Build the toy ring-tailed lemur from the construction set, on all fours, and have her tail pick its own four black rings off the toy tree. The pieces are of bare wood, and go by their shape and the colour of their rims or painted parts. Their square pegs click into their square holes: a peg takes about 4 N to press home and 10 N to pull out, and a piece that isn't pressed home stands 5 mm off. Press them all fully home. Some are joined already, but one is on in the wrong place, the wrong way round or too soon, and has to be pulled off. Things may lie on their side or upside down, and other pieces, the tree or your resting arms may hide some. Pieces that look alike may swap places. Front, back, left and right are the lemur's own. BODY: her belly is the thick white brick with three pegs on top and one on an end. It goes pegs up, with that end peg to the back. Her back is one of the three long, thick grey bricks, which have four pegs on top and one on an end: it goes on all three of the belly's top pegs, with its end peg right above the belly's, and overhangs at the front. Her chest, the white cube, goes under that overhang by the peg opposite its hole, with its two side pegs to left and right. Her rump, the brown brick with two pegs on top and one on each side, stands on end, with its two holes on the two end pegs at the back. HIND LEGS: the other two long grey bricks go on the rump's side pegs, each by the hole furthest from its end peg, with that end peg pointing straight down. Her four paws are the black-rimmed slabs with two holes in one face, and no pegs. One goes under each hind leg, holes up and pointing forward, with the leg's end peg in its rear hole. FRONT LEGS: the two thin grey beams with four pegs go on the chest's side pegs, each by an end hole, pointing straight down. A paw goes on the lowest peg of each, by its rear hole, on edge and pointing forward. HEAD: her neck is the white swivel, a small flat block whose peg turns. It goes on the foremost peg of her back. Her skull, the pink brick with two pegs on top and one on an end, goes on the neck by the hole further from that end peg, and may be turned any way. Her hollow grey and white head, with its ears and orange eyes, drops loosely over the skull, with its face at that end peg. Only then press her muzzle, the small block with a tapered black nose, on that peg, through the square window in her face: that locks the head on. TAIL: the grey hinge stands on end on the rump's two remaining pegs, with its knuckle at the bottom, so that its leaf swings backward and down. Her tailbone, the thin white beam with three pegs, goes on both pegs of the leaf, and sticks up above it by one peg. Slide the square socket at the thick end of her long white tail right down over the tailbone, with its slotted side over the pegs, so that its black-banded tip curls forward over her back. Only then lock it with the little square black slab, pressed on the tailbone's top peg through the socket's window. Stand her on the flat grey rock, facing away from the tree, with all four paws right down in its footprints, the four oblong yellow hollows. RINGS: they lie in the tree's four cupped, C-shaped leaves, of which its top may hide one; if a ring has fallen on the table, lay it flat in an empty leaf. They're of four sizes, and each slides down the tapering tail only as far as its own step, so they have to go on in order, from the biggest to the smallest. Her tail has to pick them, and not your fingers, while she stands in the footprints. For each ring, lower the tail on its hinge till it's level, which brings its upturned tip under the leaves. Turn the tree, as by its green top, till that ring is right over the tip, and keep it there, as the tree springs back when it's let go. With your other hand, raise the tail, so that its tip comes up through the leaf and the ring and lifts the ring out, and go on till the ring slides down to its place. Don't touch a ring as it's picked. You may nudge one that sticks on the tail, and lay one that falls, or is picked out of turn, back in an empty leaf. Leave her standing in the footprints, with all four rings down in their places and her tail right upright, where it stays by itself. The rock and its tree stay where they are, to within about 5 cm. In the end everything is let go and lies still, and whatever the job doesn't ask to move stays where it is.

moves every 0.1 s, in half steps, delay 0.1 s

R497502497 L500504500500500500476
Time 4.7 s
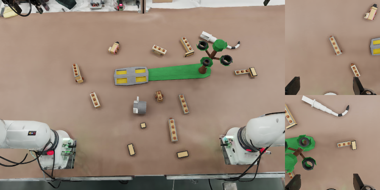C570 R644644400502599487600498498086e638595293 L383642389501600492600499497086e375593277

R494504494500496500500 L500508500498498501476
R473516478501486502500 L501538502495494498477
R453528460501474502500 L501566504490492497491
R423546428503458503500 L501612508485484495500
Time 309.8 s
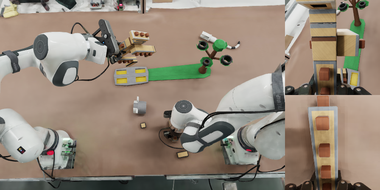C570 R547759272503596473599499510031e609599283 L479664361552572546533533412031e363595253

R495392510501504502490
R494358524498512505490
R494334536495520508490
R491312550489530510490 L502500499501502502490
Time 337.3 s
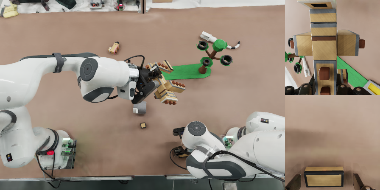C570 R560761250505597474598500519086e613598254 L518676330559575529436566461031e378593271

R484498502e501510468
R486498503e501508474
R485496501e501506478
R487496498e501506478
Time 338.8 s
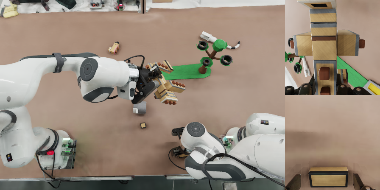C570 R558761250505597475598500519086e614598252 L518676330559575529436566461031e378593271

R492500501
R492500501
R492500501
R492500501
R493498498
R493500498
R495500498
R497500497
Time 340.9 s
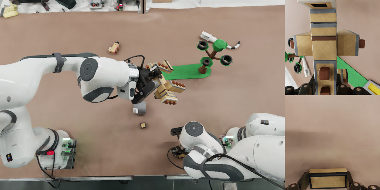C570 R557761251505597475598500519063e613599251 L518676330559575529436566461031e378593271

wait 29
R501474497
R501448497
R504422492
R506402475484498504490e595468761
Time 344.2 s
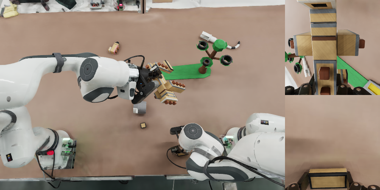C570 R557759254507598482598496520063e615598256 L518676330559575529435566461031e378593271

R506386470479502506490e621478750
R496374489477508508490e642490721
R485390512481512511490e628498664
R487420524484512508490
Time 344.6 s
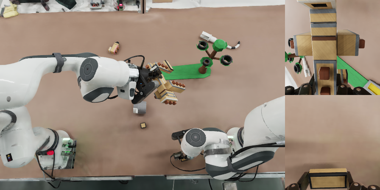C570 R558749247509598480597496523063e622594279 L518676330559575529435566461031e378593271

R498458530491508503490
R506488534497506499490
R507500536503504497490
R505500537503504497490
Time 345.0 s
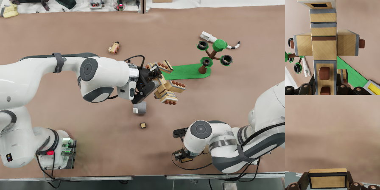C570 R557741246504596473598502521063e632594290 L518676330559575529435566461031e378593271

R501500538503506497490
R502500540503506497490
R502500540503506497490
R502500540503506497490
R500500540503506497490
R500498540503506497490
R500498536503506497490
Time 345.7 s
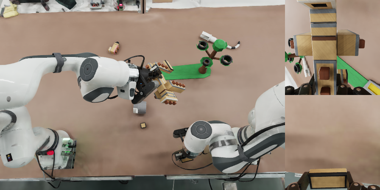C570 R557741246505596474598501522063e632594290 L518676330559575529435566461031e378593271

R502498533503506497490
R501498532503506497490
R501498532503506497490
R501498532501504497490
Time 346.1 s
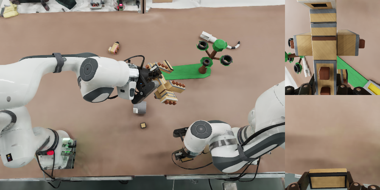C570 R557741246505596474598501521063e632594290 L518676330559575529435566461031e378593271

R501498532
R501498532
R501498532
R501498532
R500498528
R498496518
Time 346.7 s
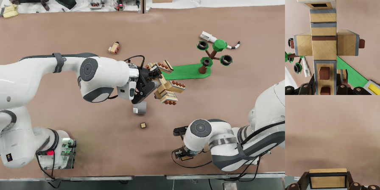C570 R558742249505597475598500520063e633594290 L518676330559575529435566461031e378593271

R498496507
R498494501
R497494499
R497494499
R496492499501498502490 L499498498497500499490
R496490501 L497498499496498499490
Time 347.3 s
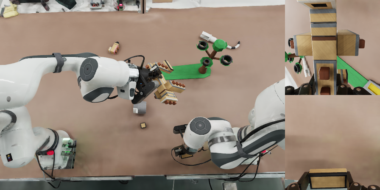C570 R558742250505597475598500519063e633594290 L518676330559575529436566461031e378593271

R486474507509494514490 L489490493482496496490
R478458515516492522490 L478484487469494492490
R465428521526488537490 L462472478449490489490
R458408526535484549490 L445462467431486487490
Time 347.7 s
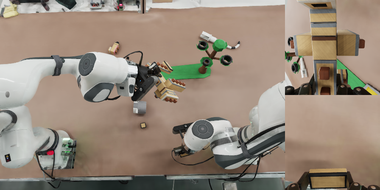C570 R555739253501599484597503525063e637594289 L517675330560576524439563452031e376593272

R453392530541478555490 L434450458419484487490
R455384534548476557490 L428442454410484488490
R454382538555476552490 L426440450407482491490
R456384542562476548490 L428440449404482494490
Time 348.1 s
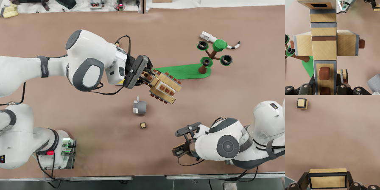C570 R546725259475597507590520540063e653595286 L509670328564577499449542425031e367594275

R456386544568478539490 L430444449403480501490
R454386544572480535490 L435444449401482508490
R448382544577484529490 L435446451402482517490
R442380540580486526490 L435444456402484523490
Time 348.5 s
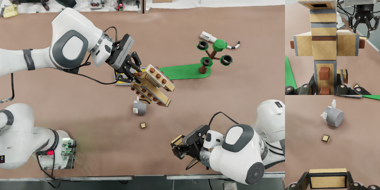C570 R540709266453581536579520558063e666597278 L498663323565570469456501410031e358595277

R441380536582490519490 L434444460404486529490
R439384531580492515490 L433444463403488533490
R437392527582496508490e441482436 L437450468408490540490
R435404521580500503490e413474436 L443456472410494546490
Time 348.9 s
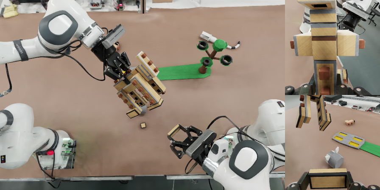C570 R533688275442550564575501566063e668598270 L487654317560556442464454419031e356596278

R432416518580506497490 L458468477424496543490
R428424518578508491490 L469476484437498538490
R424436519570512487490 L483488489456500531490
R423446524564514483490 L493492492470500522490
